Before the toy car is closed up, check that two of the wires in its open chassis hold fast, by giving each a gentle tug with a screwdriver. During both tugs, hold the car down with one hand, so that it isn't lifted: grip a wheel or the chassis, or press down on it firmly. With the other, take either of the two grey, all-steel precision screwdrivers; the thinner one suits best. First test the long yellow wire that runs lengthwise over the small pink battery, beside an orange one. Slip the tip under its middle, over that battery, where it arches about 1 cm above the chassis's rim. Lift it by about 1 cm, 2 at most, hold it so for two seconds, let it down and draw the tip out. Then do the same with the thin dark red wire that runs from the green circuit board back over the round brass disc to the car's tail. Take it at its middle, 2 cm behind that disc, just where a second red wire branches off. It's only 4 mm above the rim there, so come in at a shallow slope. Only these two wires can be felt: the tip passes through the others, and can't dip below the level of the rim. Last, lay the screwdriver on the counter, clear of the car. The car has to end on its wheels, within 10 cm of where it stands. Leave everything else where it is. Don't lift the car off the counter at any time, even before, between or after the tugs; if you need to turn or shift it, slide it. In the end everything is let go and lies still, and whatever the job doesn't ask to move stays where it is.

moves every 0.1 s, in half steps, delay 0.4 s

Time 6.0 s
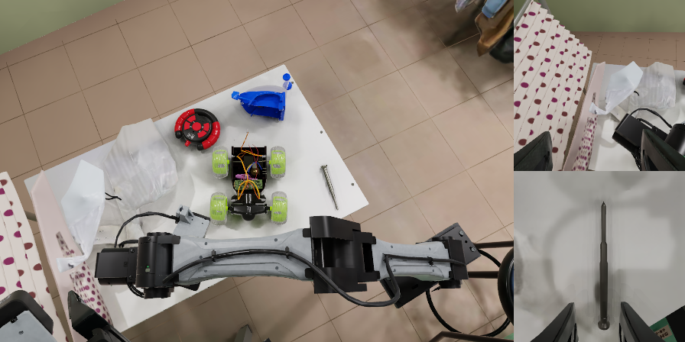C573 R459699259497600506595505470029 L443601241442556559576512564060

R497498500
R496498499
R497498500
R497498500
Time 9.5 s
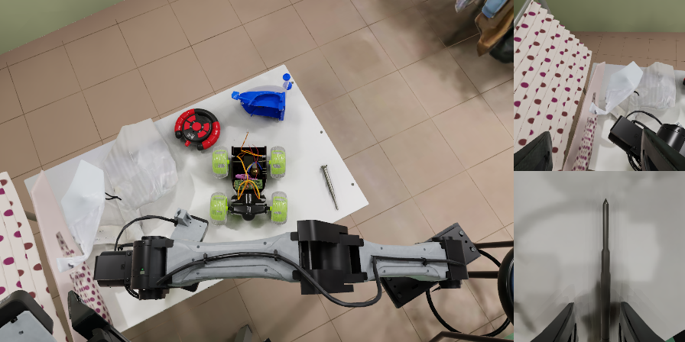C573 R458704259500600506596501470029 L443601241442556559576512564060

R520534501500500487500
R520538501501500486500
R522542502501500486500
R523546500500500484500
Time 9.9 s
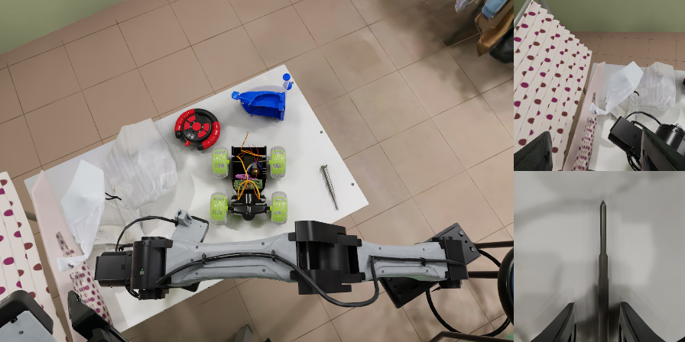C573 R459705259501600506596501471029 L443601241442556559576512564060

R500500500500500500500
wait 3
R500502500500500500470
R500500500500500500470
R502500501500500500490
R503500500500500500493
R503500500500500500493
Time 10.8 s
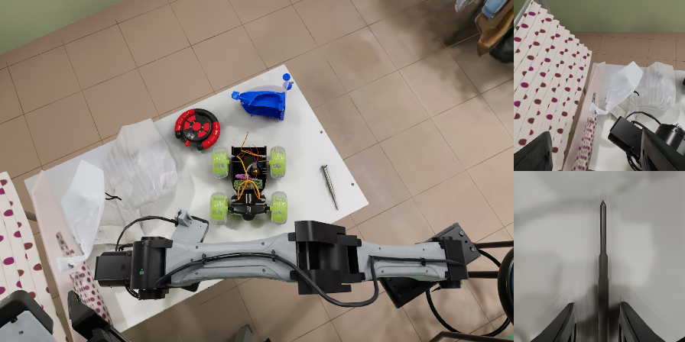C573 R458705259501600506596501471010 L443601241442556559576512564060

R503500500500500500493
R494464501499500507493
R487428500500500516493
R483402499498500522493
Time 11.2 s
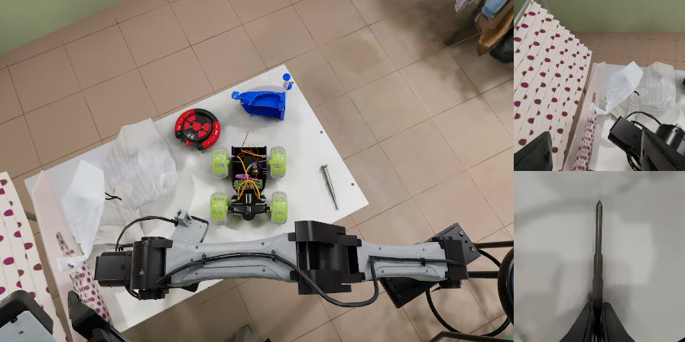C573 R458705259501600506596501471007 L443601241442556559576512564060

R477380500499500527493
R480378499499500527493
R484390500499500524493
R490424500499500517493
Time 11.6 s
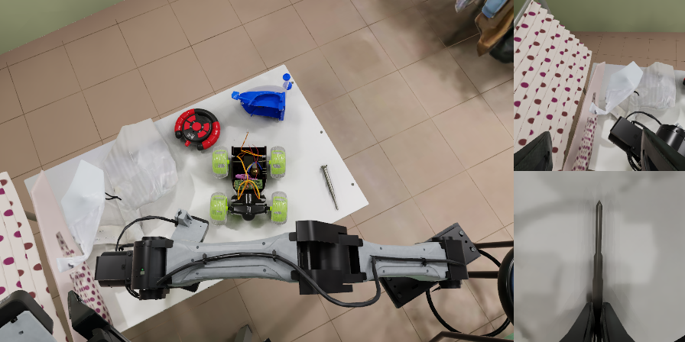C573 R458704259500600506596502471007 L443601241442556559576512564060

R494448501498500512493
R496464499499500507493
R497468500499500507493
R497468500499500507493
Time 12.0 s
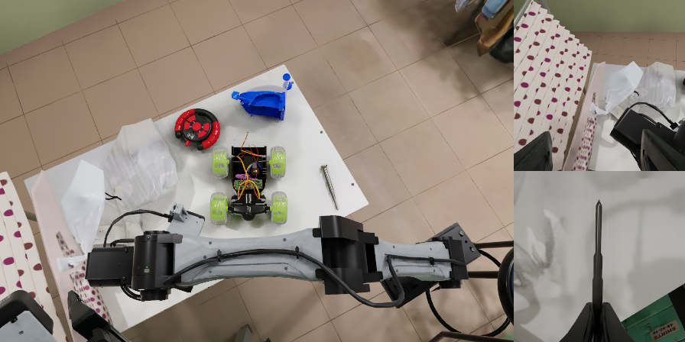C573 R455689259488599506595513470007 L443601241442556559576512564060

R497470500499500507493
R497472500499500507493
R497478500
R497490500
hold
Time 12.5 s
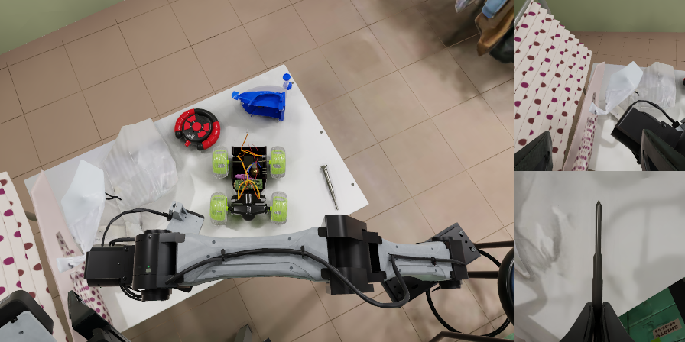C573 R455687259486599506594515470007 L443601241442556559576512564060

R498506499
R498504499
R500506500
R500504500
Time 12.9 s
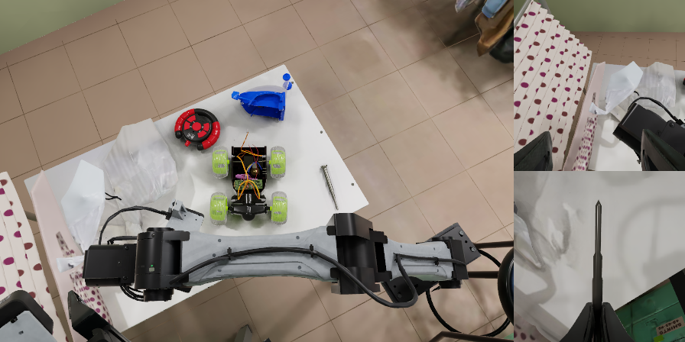C573 R455684259484599506594517470007 L443601241442556559576512564059

R500504500
R497504500
R499504502
R499504502
hold
R500504500
R500504500
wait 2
R502504501
R502504501
R518494516501484496493
R534482535502468494493
R547468547503452492493
R547444560503446500493
R544434560503440502493
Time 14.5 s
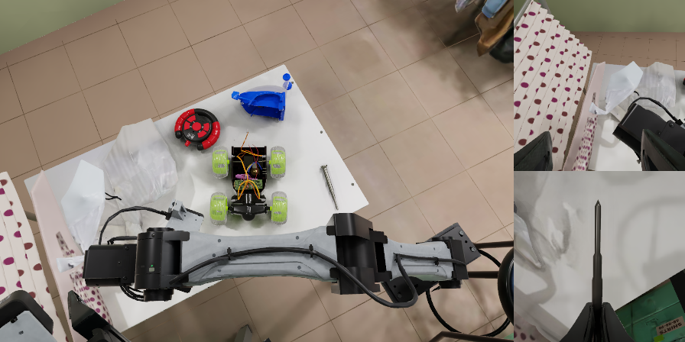C573 R455684258484599506594517471007 L443601241442556559576512564059

R546440554503438500493
R547454547502434497493
R556468545503434492493
R566476545503434490493
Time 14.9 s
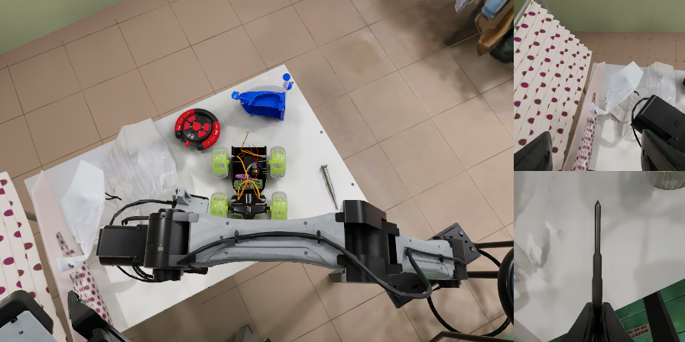C573 R463682267489599503599511492007 L443601241442556559576512564059

R568476543503434490493
R559474539503440492493 L505524519498506499500
R554476532502444494493 L510548539497510495500
R550478527502448494493 L511570554496512492500
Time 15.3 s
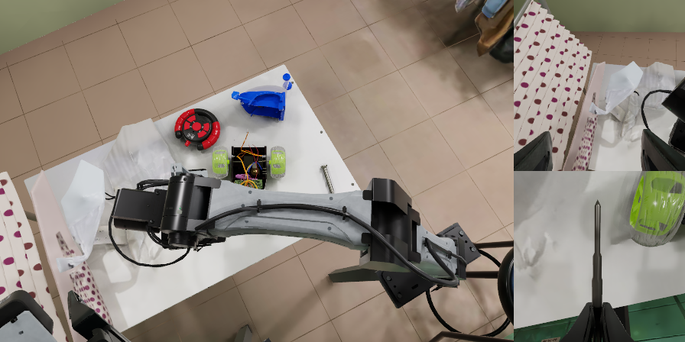C573 R469679274490600501598509520007 L443601241442556559576512564059

R538480517501462496493 L499548537498504496500
R536480519501464496493 L492542539501500498500
R539480521501464496493 L494542546501502498500
R546480526501460493493 L500560558499508494500
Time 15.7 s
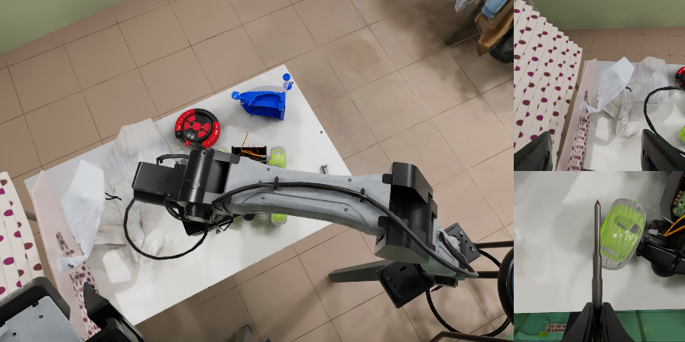C573 R477677281493600500590506544007 L446607246449559562582511557059

R539478521501470496493 L495542542
R538478520501468496493 L498542542502502497500
R542480521501464496493 L505548548502504497500
R546480526501460493493 L515566555499510494500
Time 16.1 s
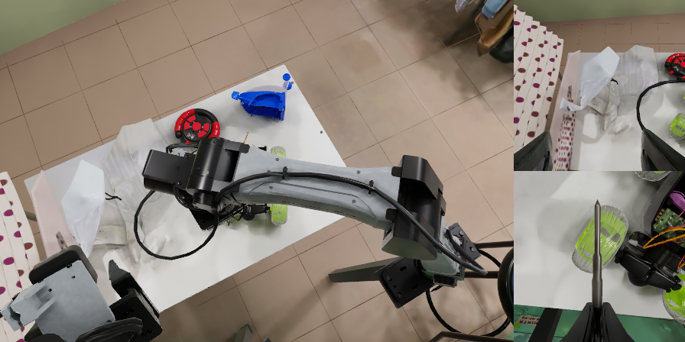C573 R480677284496600500582504557007 L448616252455564563585510552059

R550482530501460493493 L521570550498510496500
R553482529501458493493 L525568548500508497500
R557484528502456494493 L532566546500510500500
R542482518501466496493 L519542531
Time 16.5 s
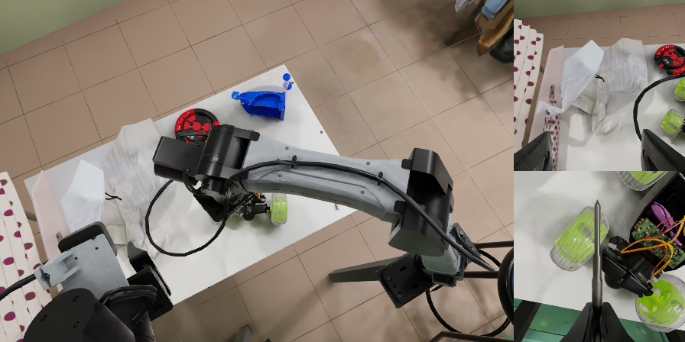C573 R484676288497600500573502568007 L451625259461567563588508546059

R540484517502466497493 L519538528506502502500
R542488518504464495493 L522542530506504502500
R551492523505460494493 L535560536503508500500
R537488521505470497493 L522544527
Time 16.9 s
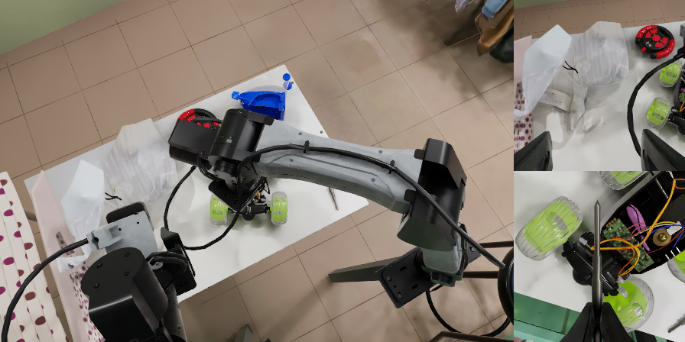C573 R491676292500600499560501580007 L457637265469571563592507538059

R537490524507468498493 L522544527503504500500
R541494522507466498493 L526548531503504500500
R550498524507460498493 L539568534498510499500
R550498530508458499493 L550572527498512499500
